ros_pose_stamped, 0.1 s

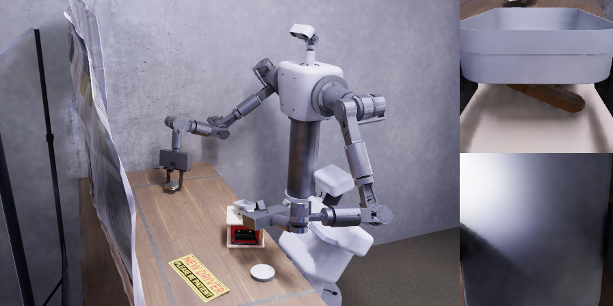R 578 -275 31, 13 13 -98, 70 -72 0, 63. L 412 310 144, 16 -96 -23, -99 -17 0, 58. Camera 994 1674 924, -32 -88 -34, -94 35 0
right_pose: {position: {x: 0.5784, y: -0.2746, z: 0.0310}, orientation: {x: -0.923, y: -0.375, z: -0.083, w: 0.036}}
right_gripper: {position: 0.0630}
left_pose: {position: {x: 0.4120, y: 0.3104, z: 0.1437}, orientation: {x: 0.597, y: -0.506, z: 0.477, w: 0.400}}
left_gripper: {position: 0.0576}

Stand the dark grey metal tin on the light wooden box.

right_pose: {position: {x: 0.5773, y: -0.2753, z: 0.0157}, orientation: {x: -0.923, y: -0.375, z: -0.080, w: 0.036}}
right_gripper: {position: 0.0222}
left_pose: {position: {x: 0.4096, y: 0.3163, z: 0.1309}, orientation: {x: 0.598, y: -0.506, z: 0.476, w: 0.400}}
left_gripper: {position: 0.0170}
